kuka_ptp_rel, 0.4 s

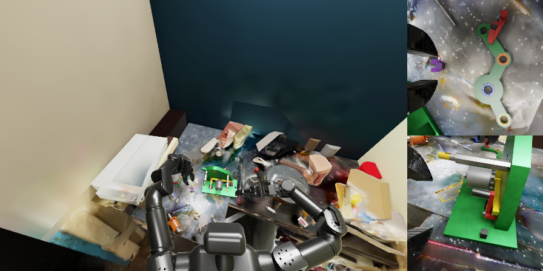R joints -81 -74 86 -101 -146 53 -18, 417 -177 96, 17 68 -71, 6 -72 -69, 69. L joints -117 17 -154 -59 -134 34 61, 539 177 76, -12 -12 -99, 67 -74 0, 35. Camera -75 76 1192, 70 -1 -71, -2 -100 0

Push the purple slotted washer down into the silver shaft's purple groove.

R: GRIP(69.9)
L: PTP_REL {A1 1.56, A2 -0.13, A3 -0.31, A4 -0.04, A5 -0.31, A6 -0.51, A7 -1.32}
L: GRIP(36.4)
